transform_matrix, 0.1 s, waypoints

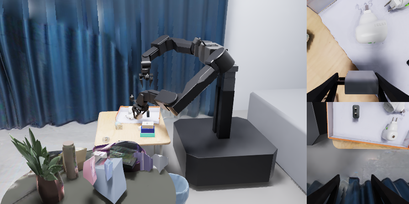R 402 -265 204, -1 0 -100, 100 0 -1, 52. L 480 -39 60, 26 -23 -94, -69 -73 -1, 61. Camera 575 1781 824, -10 -93 -34, -99 11 0
right matrix: 0.005 1.000 -0.007 0.402 1.000 -0.005 -0.001 -0.265 -0.001 -0.007 -1.000 0.204; gripper: 0.052
left matrix: 0.681 -0.686 0.256 0.480 -0.648 -0.727 -0.226 -0.039 0.341 -0.012 -0.940 0.060; gripper: 0.061

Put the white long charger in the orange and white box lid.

right matrix: 0.007 1.000 -0.005 0.401 1.000 -0.007 -0.003 -0.265 -0.003 -0.005 -1.000 0.203; gripper: 0.053
left matrix: 0.646 -0.723 0.245 0.457 -0.679 -0.691 -0.249 -0.063 0.350 -0.006 -0.937 0.057; gripper: 0.053
